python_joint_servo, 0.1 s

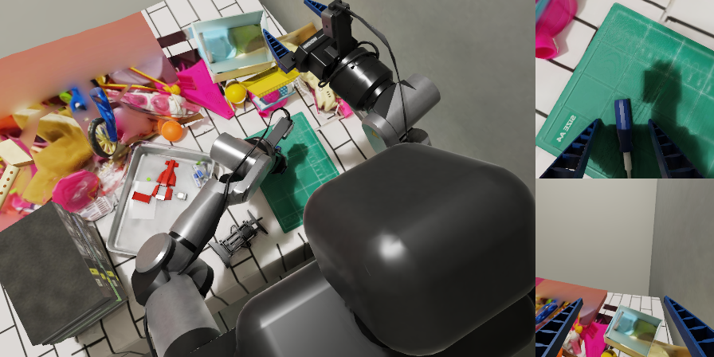R joints -15 -19 -1 -139 168 -58 100, 502 -176 409, 97 21 -9, 21 -98 -1, 101. L joints -53 15 -58 -73 -132 -57 -85, 392 -87 15, 20 -40 -89, -90 -44 0, 62. Camera 97 95 1004, 24 -13 -96, -49 -87 0
right.servo_j([-0.270, -0.339, -0.020, -2.433, 2.926, -1.007, 1.751])
right.gripper.move(0.101)
left.servo_j([-0.924, 0.265, -1.016, -1.266, -2.312, -0.999, -1.492])
left.gripper.move(0.062)

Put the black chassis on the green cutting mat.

left.servo_j([-0.932, 0.340, -0.989, -1.442, -2.303, -1.102, -1.564])
